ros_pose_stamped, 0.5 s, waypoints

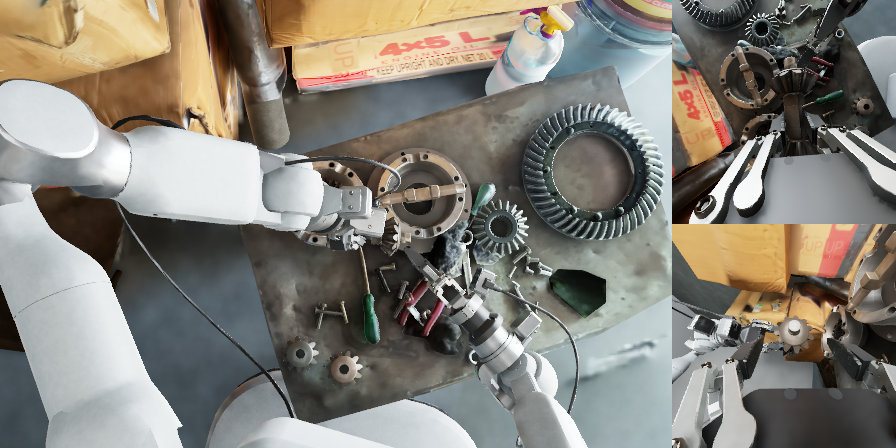R 352 7 190, 49 86 11, 17 3 -98, 87. L 362 89 195, 6 -34 -94, -99 -17 0, 25. Camera 178 85 1399, 15 4 -99, 27 -96 0
right_pose: {position: {x: 0.3516, y: 0.0069, z: 0.1897}, orientation: {x: -0.653, y: 0.127, z: -0.239, w: 0.708}}
right_gripper: {position: 0.0872}
left_pose: {position: {x: 0.3622, y: 0.0894, z: 0.1952}, orientation: {x: 0.753, y: -0.634, z: 0.135, w: 0.112}}
left_gripper: {position: 0.0247}

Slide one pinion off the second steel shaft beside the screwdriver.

right_pose: {position: {x: 0.3644, y: 0.0323, z: 0.1922}, orientation: {x: -0.653, y: 0.126, z: -0.239, w: 0.707}}
right_gripper: {position: 0.0882}
left_pose: {position: {x: 0.3624, y: 0.0889, z: 0.1957}, orientation: {x: 0.753, y: -0.634, z: 0.136, w: 0.112}}
left_gripper: {position: 0.0000}
